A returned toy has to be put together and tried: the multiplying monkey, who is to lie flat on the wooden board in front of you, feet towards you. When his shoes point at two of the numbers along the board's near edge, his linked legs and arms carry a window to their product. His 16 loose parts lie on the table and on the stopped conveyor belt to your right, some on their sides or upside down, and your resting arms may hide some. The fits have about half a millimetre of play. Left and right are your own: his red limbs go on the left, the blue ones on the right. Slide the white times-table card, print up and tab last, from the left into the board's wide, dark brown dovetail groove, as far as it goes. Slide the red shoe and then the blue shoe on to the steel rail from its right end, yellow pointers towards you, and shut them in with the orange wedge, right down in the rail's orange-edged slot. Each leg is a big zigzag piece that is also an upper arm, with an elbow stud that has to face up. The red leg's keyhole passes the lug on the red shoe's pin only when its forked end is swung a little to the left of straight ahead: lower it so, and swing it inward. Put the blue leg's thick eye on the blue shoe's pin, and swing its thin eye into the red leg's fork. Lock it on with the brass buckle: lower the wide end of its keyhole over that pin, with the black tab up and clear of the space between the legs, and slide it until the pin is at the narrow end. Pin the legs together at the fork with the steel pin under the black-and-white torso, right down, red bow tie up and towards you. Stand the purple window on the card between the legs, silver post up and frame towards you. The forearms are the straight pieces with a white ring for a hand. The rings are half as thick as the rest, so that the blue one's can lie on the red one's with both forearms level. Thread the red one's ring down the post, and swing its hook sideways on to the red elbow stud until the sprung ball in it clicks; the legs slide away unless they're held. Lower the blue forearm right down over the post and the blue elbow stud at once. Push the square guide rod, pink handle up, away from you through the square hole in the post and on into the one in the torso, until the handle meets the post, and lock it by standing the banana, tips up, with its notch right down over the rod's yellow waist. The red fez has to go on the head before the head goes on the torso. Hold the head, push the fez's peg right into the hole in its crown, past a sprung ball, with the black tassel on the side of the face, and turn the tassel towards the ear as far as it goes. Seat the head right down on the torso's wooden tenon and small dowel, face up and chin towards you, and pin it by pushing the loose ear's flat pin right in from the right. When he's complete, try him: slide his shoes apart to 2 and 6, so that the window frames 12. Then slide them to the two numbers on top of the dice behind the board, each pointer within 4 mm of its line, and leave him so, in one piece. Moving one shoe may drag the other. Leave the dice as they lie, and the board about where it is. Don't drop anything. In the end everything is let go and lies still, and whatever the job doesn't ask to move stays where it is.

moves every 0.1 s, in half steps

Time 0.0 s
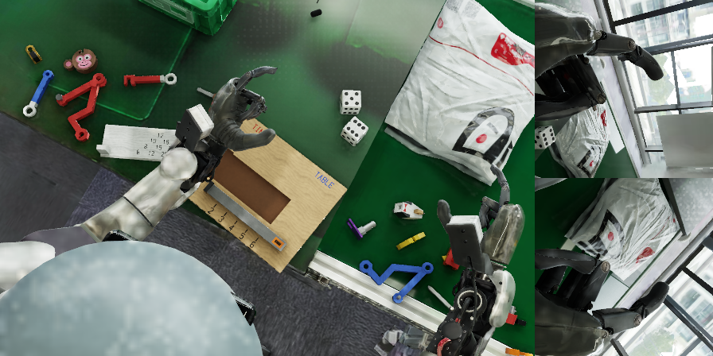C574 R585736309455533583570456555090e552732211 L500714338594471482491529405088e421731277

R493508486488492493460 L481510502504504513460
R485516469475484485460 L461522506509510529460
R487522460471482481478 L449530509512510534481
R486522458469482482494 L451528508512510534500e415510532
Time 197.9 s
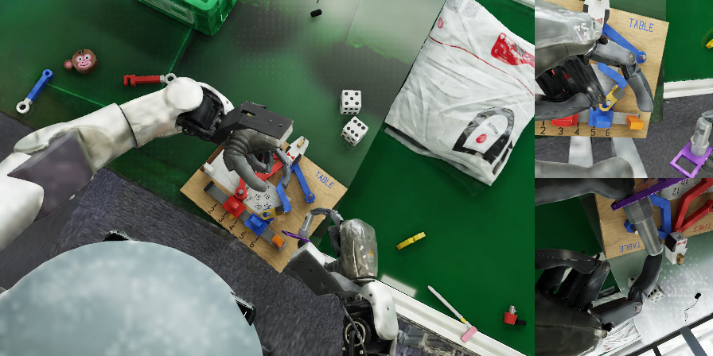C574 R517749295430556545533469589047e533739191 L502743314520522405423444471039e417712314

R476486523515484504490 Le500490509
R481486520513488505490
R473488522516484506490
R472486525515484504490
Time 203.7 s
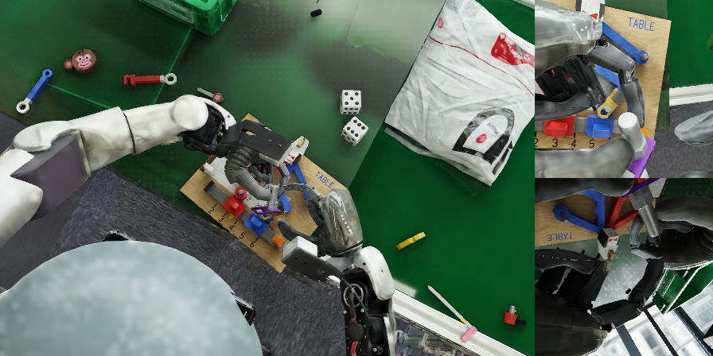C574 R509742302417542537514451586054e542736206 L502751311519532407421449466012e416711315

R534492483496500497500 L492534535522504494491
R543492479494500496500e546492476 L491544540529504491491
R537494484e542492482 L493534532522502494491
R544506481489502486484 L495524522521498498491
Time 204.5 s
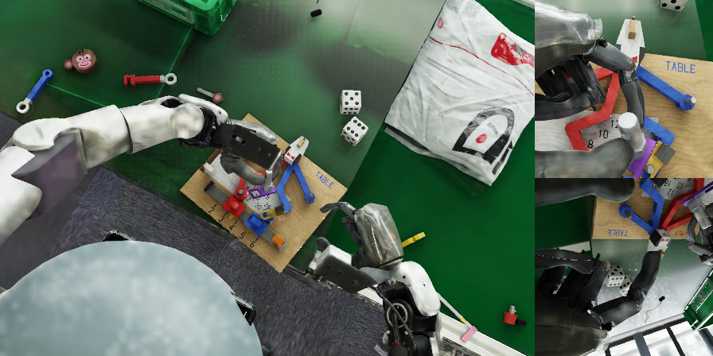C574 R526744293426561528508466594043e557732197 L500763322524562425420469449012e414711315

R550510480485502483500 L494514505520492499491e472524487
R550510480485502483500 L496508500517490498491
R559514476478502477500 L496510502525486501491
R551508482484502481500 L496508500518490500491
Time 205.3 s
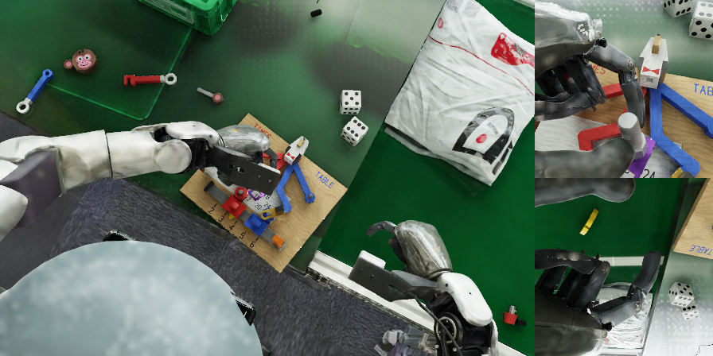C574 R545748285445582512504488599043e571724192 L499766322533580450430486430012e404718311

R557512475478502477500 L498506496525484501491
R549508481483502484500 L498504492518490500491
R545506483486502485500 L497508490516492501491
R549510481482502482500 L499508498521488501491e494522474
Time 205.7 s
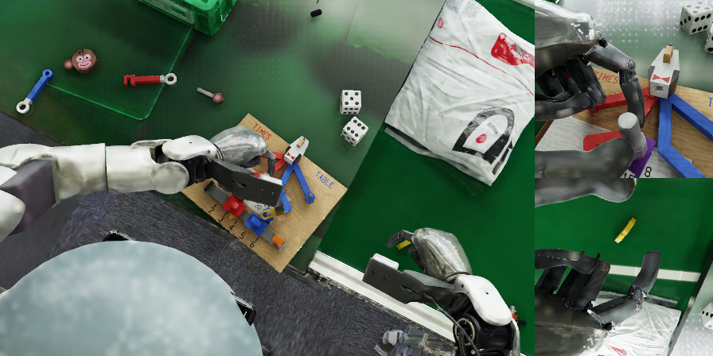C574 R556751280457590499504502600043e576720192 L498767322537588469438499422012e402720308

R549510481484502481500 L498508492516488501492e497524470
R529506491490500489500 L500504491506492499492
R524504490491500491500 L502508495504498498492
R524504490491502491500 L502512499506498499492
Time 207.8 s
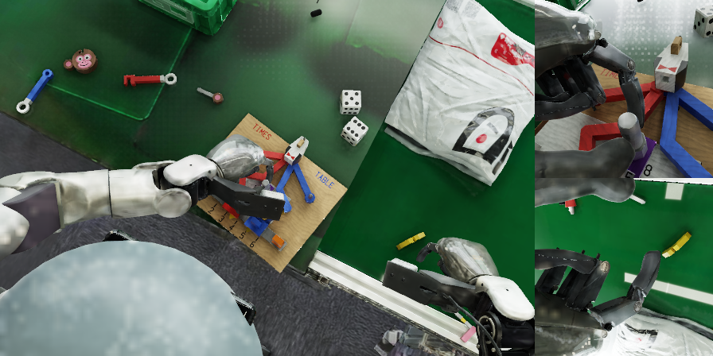C574 R568754275473595485506517598043e581714192 L498772321538591482444507417012e403727299

hold
hold
L500510500
L500516500
L500512500
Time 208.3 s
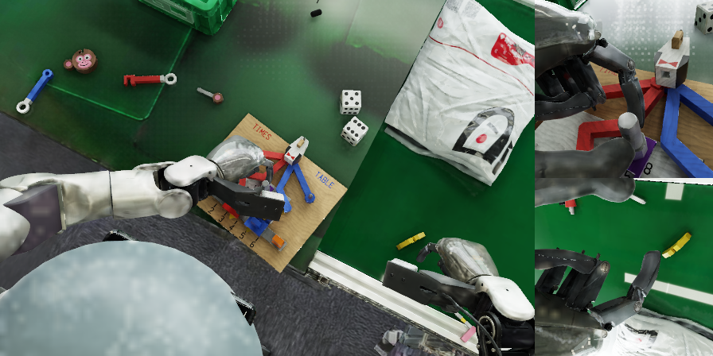C574 R568754275473595485506517598043e581714192 L498774321538591481444507417012e403727299

L502510499
L502510499
L501512497502498499492e506508484
L502506499e503510483
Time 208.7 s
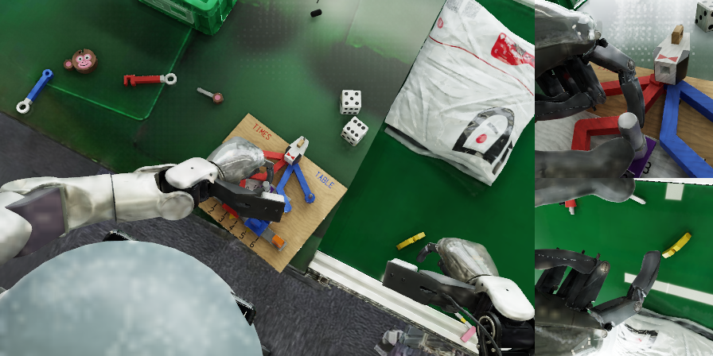C574 R568754275473595485506517598043e581714192 L499776321538591483444508417012e404728297

L499508498
L500510500
L500508500
L500504500
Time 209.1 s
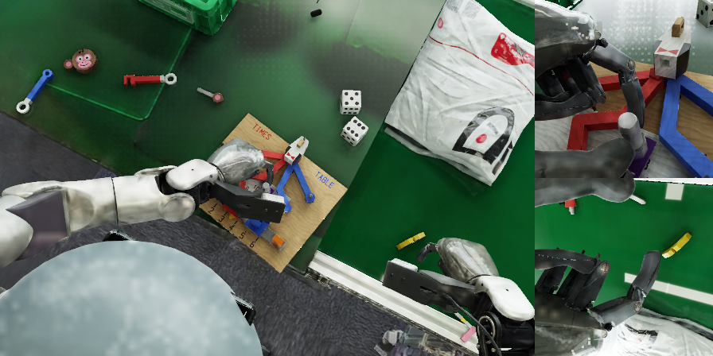C574 R568754275473595485506517598043e581714192 L498778321539591482445508417012e405728296

L498504501
hold
hold
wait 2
L500500500500500500520
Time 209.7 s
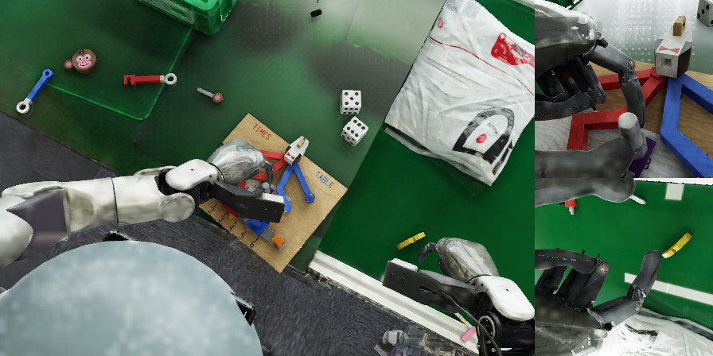C574 R568754275473595485506517598043e581714192 L498778321539591483445508417012e405728296

L500500500500500500520
L500500500500500500512
hold
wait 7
L496482502
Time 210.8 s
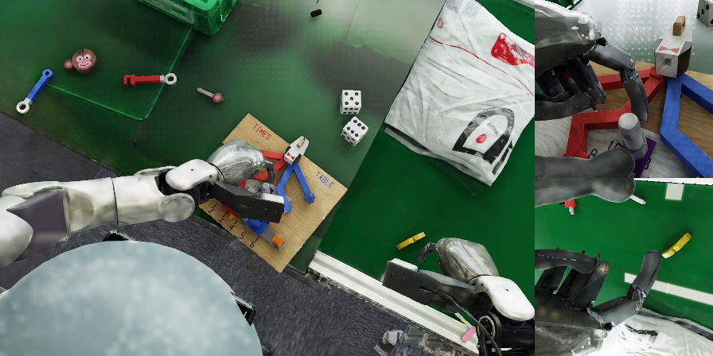C574 R568754275473595485506517598043e581714192 L498778321539591483445508417023e405728296

L492464502
L471458523500494504510
L454460542502490508510
L446470555503486510506
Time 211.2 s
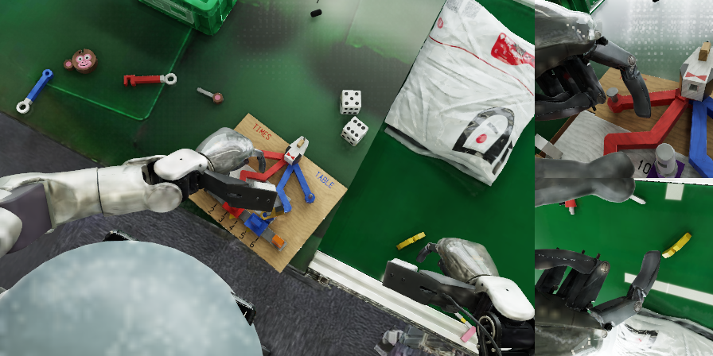C574 R568754275473595485506517598043e581714192 L492770326536592484448505415030e398727299

L449478556503486510500e467498505
L450484553502486508500e472500498
L448488549500486509500
L447488550501486511500
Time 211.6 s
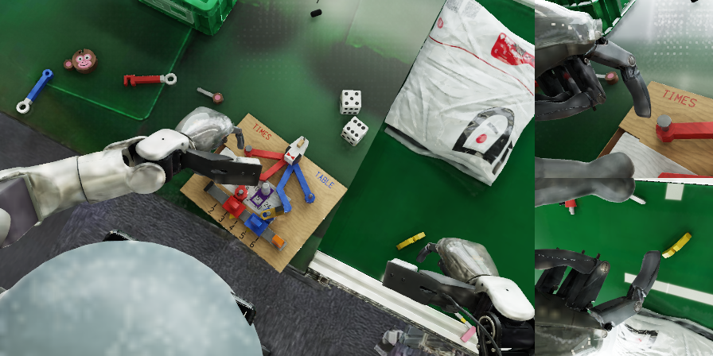C574 R568754275473595485506517598043e581714192 L482767336531594488457503410030e392726300

L449484551503486510500
L449486551502486508500e485506487
L449492551500484509500
L451496546500484509500
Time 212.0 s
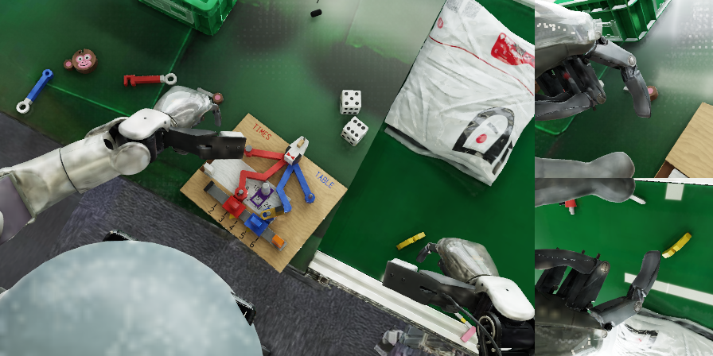C574 R568754275473595485506517598043e581714192 L472764346526596492465501406030e389726299

L452500548500486509500
L450504549500486509500
L447506552501486511500e500502496
L449508551503484510500e504504494
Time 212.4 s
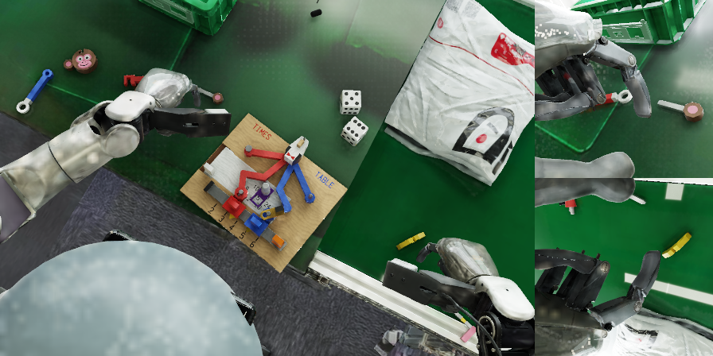C574 R568754275473595485506517598043e581714192 L461765357519598495476500403030e388726299

L453514545500484509500
L453516545500486509500
L449518551501486511500
L450520553503486510500e512500503
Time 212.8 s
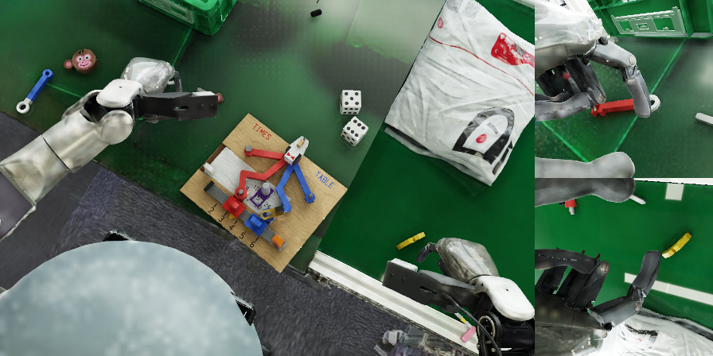C574 R568754275473595485506517598043e581714192 L451769367512599497486499401030e388726300

L451520550502486508500e518502500
L456524543499486507500
L456524546500488509500
L460518546502488508500
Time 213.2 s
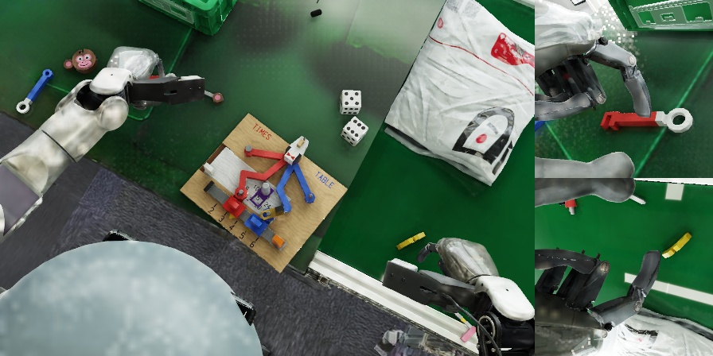C574 R568754275473595485506517598043e581714192 L442774376506600498495499400030e391725302

L471510532501492506500e518498505
L478508524502494504500e519500502
L483512519499492503500
L479512521500492504500
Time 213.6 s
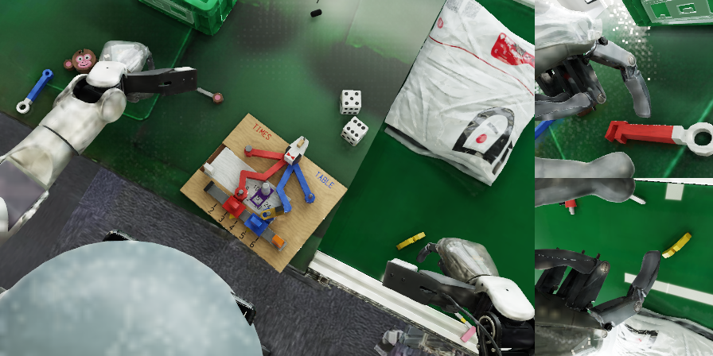C574 R568754275473595485506517598043e581714192 L437777381502600499500499400030e394724303

L484506521
L487504515501496502500
L489502514e516500501
L490502511e517502498
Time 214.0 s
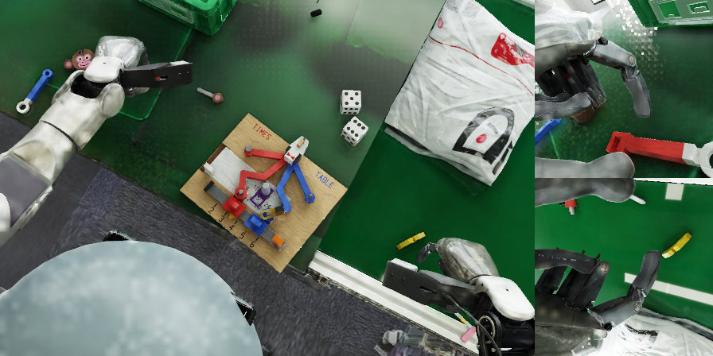C574 R568754275473595485506517598043e581714192 L434778384501600500502500400030e396723305

L496504506498496501500
L495504507
L493502508
L491502509
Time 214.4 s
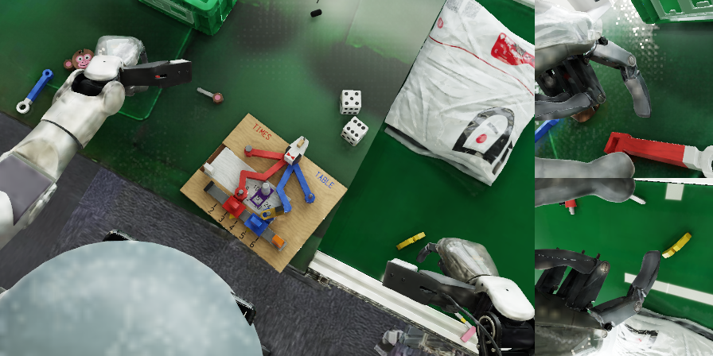C574 R568754275473595485506517598043e581714192 L433779385500600499504499400030e397723305

L493500508
L495498504
Le509502496
Le509502496
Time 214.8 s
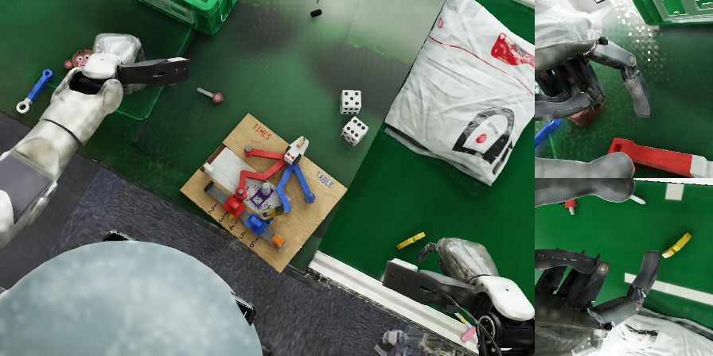C574 R568754275473595485506517598043e581714192 L432779386500600500504500400030e398723305

L504502498
hold
hold
hold
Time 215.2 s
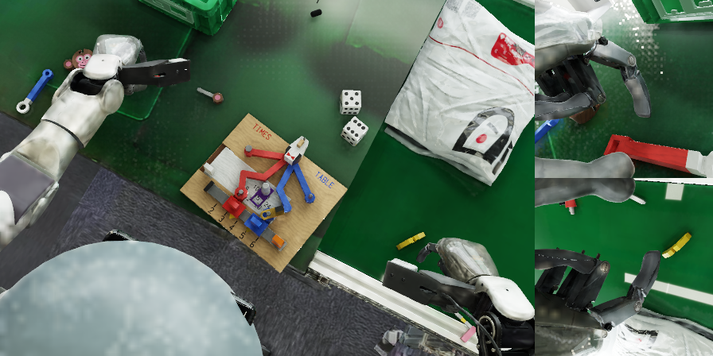C574 R568754275473595485506517598043e581714192 L432779386500600499504499400030e398723305

hold
hold
hold
hold
L500510500500498500493
